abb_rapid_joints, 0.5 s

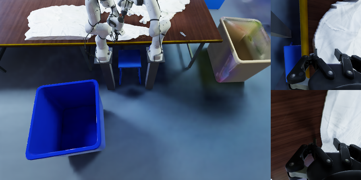R joints 36 43 -6 -96 36 129 -74, 516 95 21, -27 30 -91, -94 14 32, 60. L joints -8 -1 -26 -171 77 160 -21, 232 166 26, 26 24 -93, 96 -2 27, 60. Camera -1212 12 1350, 46 -4 -88, -4 -100 2
T_ROB_R: MoveAbsJ [36.3,43.2,-6.1,-96.1,36.1,128.6,-74.3], vmax, fine, tool0;
T_ROB_R: g_MoveTo 60.0;
T_ROB_L: MoveAbsJ [-7.7,-1.4,-26.5,-171.1,76.5,159.7,-20.9], vmax, fine, tool0;
T_ROB_L: g_MoveTo 60.0;

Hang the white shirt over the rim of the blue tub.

T_ROB_R: MoveAbsJ [36.2,43.9,-5.8,-95.6,36.4,130.0,-74.6], vmax, fine, tool0;
T_ROB_R: g_MoveTo 59.9;
T_ROB_L: MoveAbsJ [-7.1,2.2,-26.0,-168.9,78.8,158.2,-22.5], vmax, fine, tool0;
T_ROB_L: g_MoveTo 59.9;
